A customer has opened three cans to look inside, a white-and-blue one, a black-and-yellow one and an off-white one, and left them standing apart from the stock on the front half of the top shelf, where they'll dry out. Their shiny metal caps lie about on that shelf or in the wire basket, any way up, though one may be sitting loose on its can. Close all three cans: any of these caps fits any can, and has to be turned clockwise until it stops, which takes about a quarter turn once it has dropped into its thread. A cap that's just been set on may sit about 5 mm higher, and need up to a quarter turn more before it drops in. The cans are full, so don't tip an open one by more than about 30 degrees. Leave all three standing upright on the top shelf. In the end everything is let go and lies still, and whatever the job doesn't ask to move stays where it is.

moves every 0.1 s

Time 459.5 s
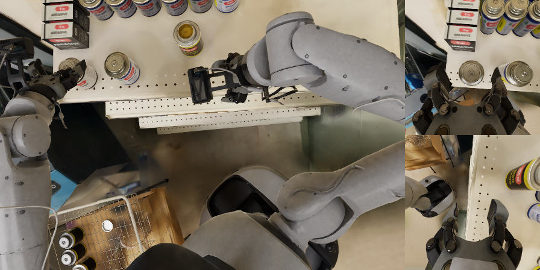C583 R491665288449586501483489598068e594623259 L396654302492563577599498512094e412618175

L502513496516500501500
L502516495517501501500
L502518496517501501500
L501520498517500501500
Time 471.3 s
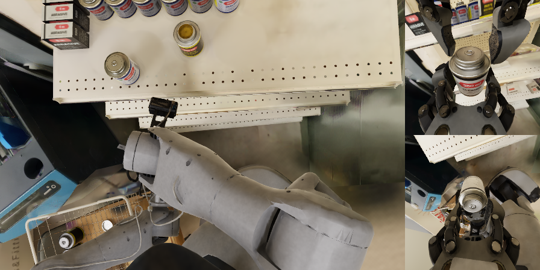C583 R450690253484598509597518484055e525586222 L450697257503493600599517498067e399644171

L500502500
hold
R499500500503480498500
R499500500507461496500
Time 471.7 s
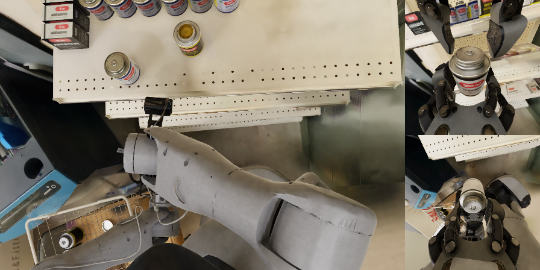C583 R450690254484598512599515505055e526586226 L450698257503494600599517498067e399644171

R497501495506455496500
R498501494505455496500e508503524
R499501495505455496500e504502513
R501501499508455495500
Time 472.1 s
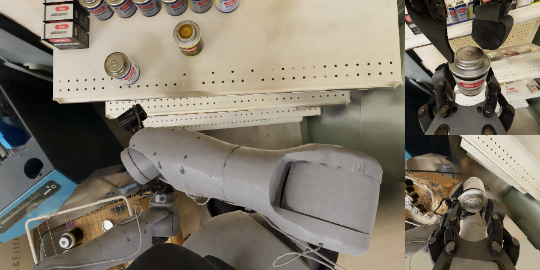C583 R450690253482598511580508560055e529587236 L450698257503494600599517498067e399644171

R501501498508455495500
R501501497508455495500
R501501498504474497500
R502502498501493498500
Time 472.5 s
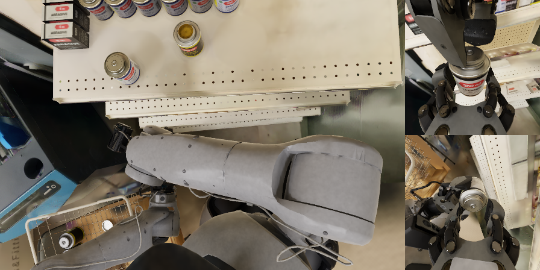C583 R450690253481598511535496593055e530588239 L450698257503494600599517498067e399644171

R502501499
hold
hold
hold
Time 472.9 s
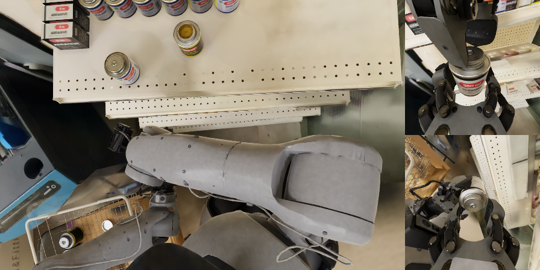C583 R450690252482598511535496594055e530588239 L450698257503494600599517498067e399644171

R501501499500500500460
R500502500500500500460
R500502500500500500460
R500502500500500500460
